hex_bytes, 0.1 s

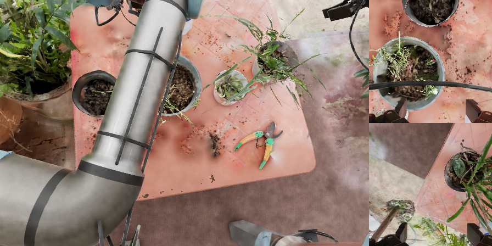R 452 550 477, -14 88 46, -83 15 -54, 88. L -40 643 433, 17 98 -12, -47 19 86, 87. Camera 893, 8 96 25, 100 -8 0

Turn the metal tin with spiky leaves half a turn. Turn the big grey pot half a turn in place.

800800800800800800000800800800800800800003
